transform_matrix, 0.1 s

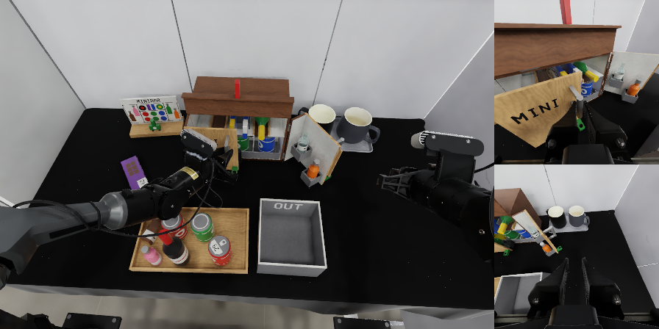R 282 -340 235, 72 -7 -69, -11 -99 -2, 23. L 403 10 143, 80 -49 -34, -52 -85 0, 10. Camera 21 -49 638, 57 1 -82, 2 -100 0
right matrix: 0.681 -0.114 0.723 0.282 -0.093 -0.993 -0.069 -0.340 0.726 -0.021 -0.687 0.235; gripper: 0.023
left matrix: 0.290 -0.524 0.801 0.403 -0.178 -0.852 -0.493 0.010 0.940 0.001 -0.340 0.143; gripper: 0.010

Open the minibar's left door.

right matrix: 0.681 -0.116 0.723 0.282 -0.095 -0.993 -0.070 -0.340 0.726 -0.021 -0.687 0.235; gripper: 0.024
left gripper: 0.005
